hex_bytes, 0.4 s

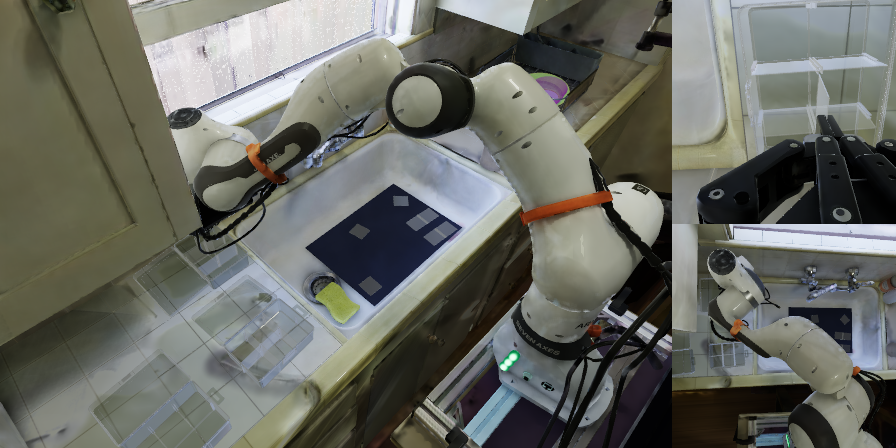R -315 774 696, -10 99 5, -73 -4 -68, 1. Camera 868, 0 73 69, 100 0 0

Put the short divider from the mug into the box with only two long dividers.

8067F9832800800800FFF
